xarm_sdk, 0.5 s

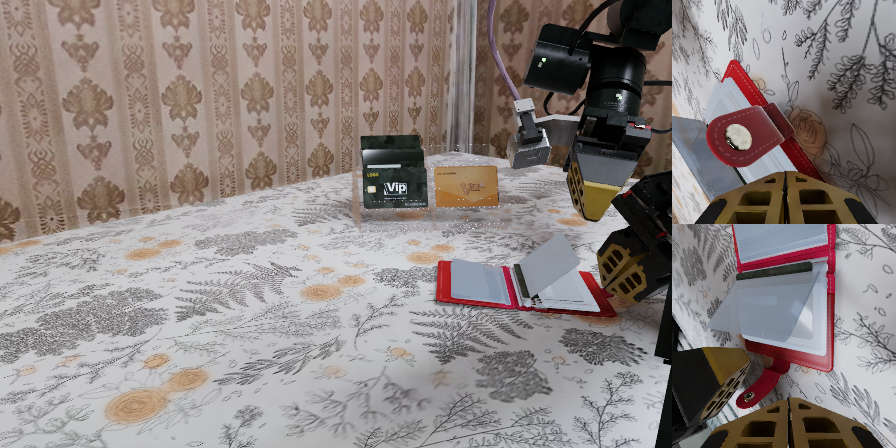R 214 -44 69, -21 63 -75, 41 -64 -65, 0. L 154 36 30, 61 -13 -78, -77 17 -62, 0. Camera -8 536 228, 69 -65 -30, -69 -73 0
right.set_servo_cartesian([214.4, -44.3, 69.2, -139.2, -7.1, 26.2])
right.set_gripper_position(0)
left.set_servo_cartesian([153.5, 35.6, 29.9, -141.6, 0.0, -102.4])
left.set_gripper_position(0)

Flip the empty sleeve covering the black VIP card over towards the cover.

right.set_servo_cartesian([205.0, -25.4, 31.1, -139.4, -7.2, 27.6])
left.set_servo_cartesian([155.0, 42.9, 4.7, -142.7, 1.2, -102.0])
